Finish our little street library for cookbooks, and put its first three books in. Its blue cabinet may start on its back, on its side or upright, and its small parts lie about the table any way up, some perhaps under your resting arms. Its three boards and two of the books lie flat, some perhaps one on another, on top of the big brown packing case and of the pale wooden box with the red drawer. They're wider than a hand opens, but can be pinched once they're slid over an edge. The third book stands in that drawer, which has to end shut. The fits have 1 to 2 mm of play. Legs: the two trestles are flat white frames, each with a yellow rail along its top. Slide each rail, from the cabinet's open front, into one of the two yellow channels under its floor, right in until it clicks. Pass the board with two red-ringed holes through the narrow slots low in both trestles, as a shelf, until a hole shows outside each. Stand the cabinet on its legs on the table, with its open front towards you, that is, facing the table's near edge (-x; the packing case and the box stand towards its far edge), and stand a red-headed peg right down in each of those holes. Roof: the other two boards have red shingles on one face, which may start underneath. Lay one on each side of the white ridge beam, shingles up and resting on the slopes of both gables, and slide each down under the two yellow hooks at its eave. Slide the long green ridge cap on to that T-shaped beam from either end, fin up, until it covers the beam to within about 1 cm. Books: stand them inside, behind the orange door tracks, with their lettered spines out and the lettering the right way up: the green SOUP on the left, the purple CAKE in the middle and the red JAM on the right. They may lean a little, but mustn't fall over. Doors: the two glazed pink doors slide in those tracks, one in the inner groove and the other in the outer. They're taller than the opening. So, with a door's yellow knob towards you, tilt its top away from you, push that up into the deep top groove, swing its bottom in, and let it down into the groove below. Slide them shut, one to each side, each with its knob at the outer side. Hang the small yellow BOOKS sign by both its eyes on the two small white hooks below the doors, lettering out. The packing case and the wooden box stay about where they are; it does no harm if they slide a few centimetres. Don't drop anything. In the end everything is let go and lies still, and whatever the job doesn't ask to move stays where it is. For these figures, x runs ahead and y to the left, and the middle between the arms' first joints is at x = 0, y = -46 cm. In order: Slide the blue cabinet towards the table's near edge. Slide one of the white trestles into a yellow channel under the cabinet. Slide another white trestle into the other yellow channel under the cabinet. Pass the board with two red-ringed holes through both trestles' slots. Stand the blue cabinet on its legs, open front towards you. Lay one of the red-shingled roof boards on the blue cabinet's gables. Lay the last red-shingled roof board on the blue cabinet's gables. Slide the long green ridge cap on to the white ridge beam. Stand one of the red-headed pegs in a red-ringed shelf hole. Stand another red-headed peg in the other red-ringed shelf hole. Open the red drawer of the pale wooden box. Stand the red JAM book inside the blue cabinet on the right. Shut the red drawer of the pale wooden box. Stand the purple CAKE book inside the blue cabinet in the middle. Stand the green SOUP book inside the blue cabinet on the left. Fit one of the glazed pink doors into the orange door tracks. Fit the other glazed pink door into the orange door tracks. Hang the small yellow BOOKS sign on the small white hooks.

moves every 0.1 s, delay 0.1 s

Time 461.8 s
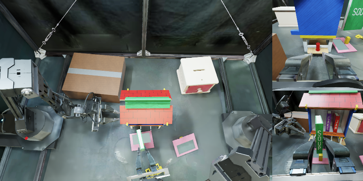C564 R509670272479500598598497521016 L483689307595530500499501600022

R499492498
R499492498
R499492498
R499492498
R499492498
R499492498
R499492498
R499493498
R499495499
R499497499
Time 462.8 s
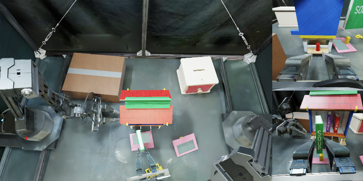C564 R509669271478500597597499522015 L483689307595530500499501600022

R499498499
hold
R499498505500501501490
R498497510500503501490
R498497510
R498498513500503500490
R497498514500503500490
R498498514500503500490
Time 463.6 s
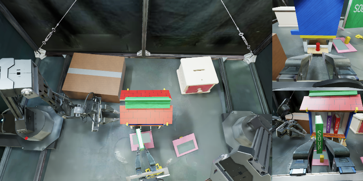C564 R508668272479500598598500521015 L483689307595530500499501600022

R498498515500503500490
R498498514
R498499514501503500490
R499500513501503500490
R499501510
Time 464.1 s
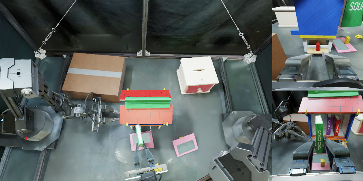C564 R508667276481500598598501519015 L483689307595530500499501600022

R500501508
R500501506
R500501506
R500501505
R501502505
R500502505
R501502505
R501502506
R501502505
R501502506
R501502506
R501502506
R501502506
R501502506
R500502505
R501502504
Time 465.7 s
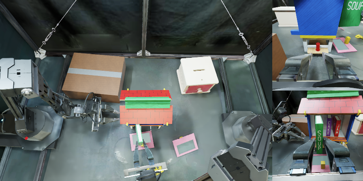C564 R507667278482500598598501518015 L483689307595530500499501600022

R501502502
hold
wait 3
R500501504
R500501506501501499490
R499501506
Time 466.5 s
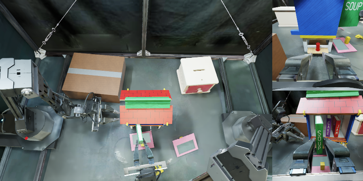C564 R508667279483499599599500517015 L483689307595530500499501600022

R498500507
R498500507500501500490
R498500506
R498500507501501500490
R498500507
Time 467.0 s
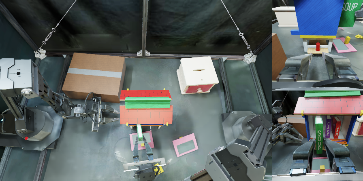C564 R507667282485499599599500515015 L483689307595530500499501600022

R499500507
R499500507500501500490
R499499507
R498499506500501500490
R498498507
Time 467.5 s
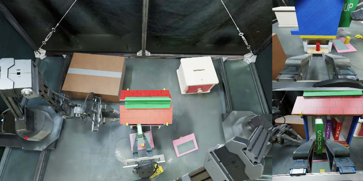C564 R507668285486498599599499514015 L483689307595530500499501600022

R498498507500502501490
R498498506
R498499506
R497499506500502500490
R497499505
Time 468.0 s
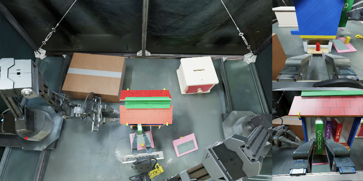C564 R507668288489498599599499511015 L483689307595530500499501600022

R497499506
R497499506500502500490
R497500506
R497499506500502500490
R497500506
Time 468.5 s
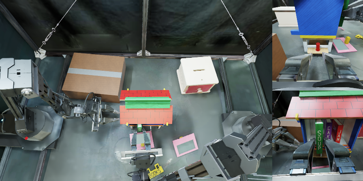C564 R507667291492498600600500508015 L483689307595530500499501600022

R497500505500502500490
R496500505
R496501506500502500490
R496501507
R496501509501502499490
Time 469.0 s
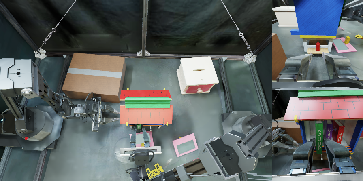C564 R506667294494498600600501506015 L483689307595530500499501600022

R497501508
R497501506
R497500506
R497500508500501500490
R498501508
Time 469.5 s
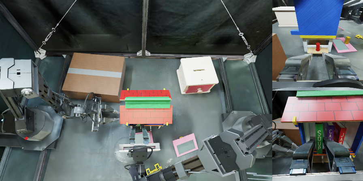C564 R506667297496498600600500504015 L483689307595530500499501600022

R498501508
R497501508
R498501506
R498500506
R498499507500501500490
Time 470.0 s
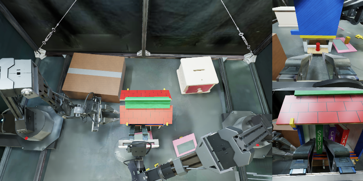C564 R506667300497498600600500503015 L483689307595530500499501600022

R498499506
R498498507
R498498507
R498498506
R498498504
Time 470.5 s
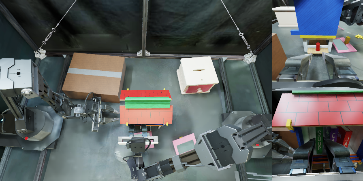C564 R505668304498498600600499501015 L483689307595530500499501600022

R499497501
R499497500
R499497499
R499497499
R499497499
R499497499
R499497499
R499497500
hold
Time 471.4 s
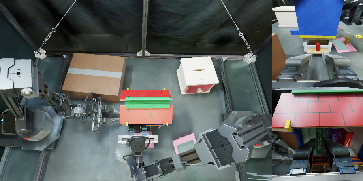C564 R505667304498498600600500502015 L483689307595530500499501600022

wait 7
R500502500
R500504500
R500506500
R500508500
R500508500
R500508500
R500508500
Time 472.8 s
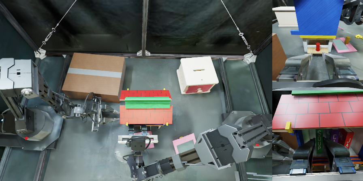C564 R505667304498498600600501502015 L483689307595530500499501600022

R500508500
R500508500
R500508500
R500506499
R500503500
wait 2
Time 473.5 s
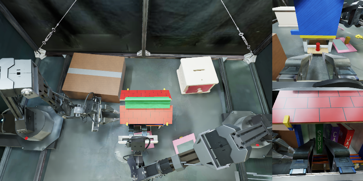C564 R505669304498498600600500502015 L483689307595530500499501600022

hold
R500500500500501500514
R500501500500500500509
R500501499500500500507
hold
hold
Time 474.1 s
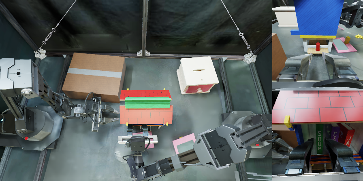C564 R505669304498498600600500502024 L483689307595530500499501600022

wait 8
R501500486
R502501471
R503500458499500499500
R505499452498499499500
R512494448492499499500
R518491446488499498500
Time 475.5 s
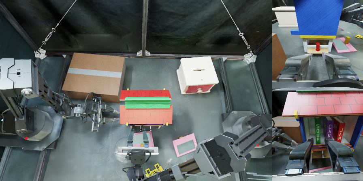C564 R506669292500500600600500500024 L483689307595530500499501600022

R524483444480498496500
R528474444474498496500
R525472453469496496507
R520477463467494495507
R508493480465493495507
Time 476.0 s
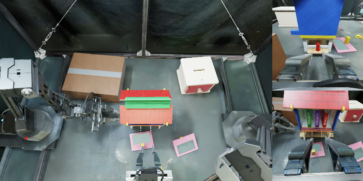C564 R516663269498537593600494504030 L483689307595530500499501600022

R500507491464492495500
R492523500467493498500
R487532507471495501500
R487533507477498502500
R489530505481499503500
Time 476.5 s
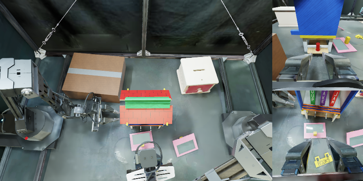C564 R513674268492575566599497515033 L483689307595530500499501600022

R493522503487499502500
R496516501492499502500
R500510501496500500500
R502508500499500499500
R502506501
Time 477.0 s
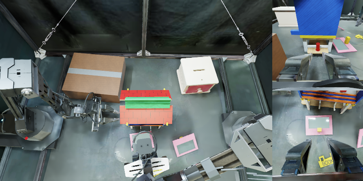C564 R511681268491582556599501516033 L483689307595530500499501600022

R502505501
R502504501
R502504501
R502504501
R502503501
R502503501
R502503501
R501502501
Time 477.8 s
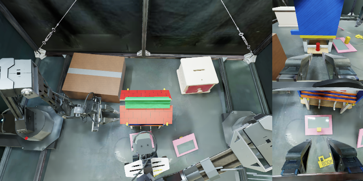C564 R511682268491582556599500516033 L483689307595530500499501600022

hold
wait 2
R499508506
R498516511
R497519514
R498517514
